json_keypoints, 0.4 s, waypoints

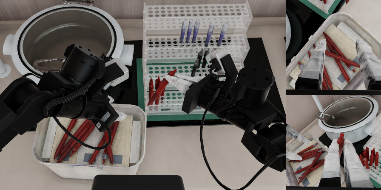R 379 -73 300, 61 77 -16, 69 -63 -35, 9. L 329 48 250, 37 -48 -79, -80 -60 0, 44. Camera -1 -4 854, 52 -1 -86, 0 -100 2
{"right": {"points": [305.5, -165.8, 319.6, 369.0, -64.0, 305.0, 389.2, -82.3, 294.7]}, "left": {"points": [284.8, 106.1, 345.1, 303.6, 28.6, 249.8, 355.0, 67.6, 250.1]}}

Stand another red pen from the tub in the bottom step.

{"right": {"points": [373.0, -188.8, 278.8, 434.3, -94.1, 236.8, 449.9, -106.5, 236.2]}, "left": {"points": [297.1, 164.1, 337.6, 318.9, 110.5, 227.5, 350.5, 168.1, 225.3]}}
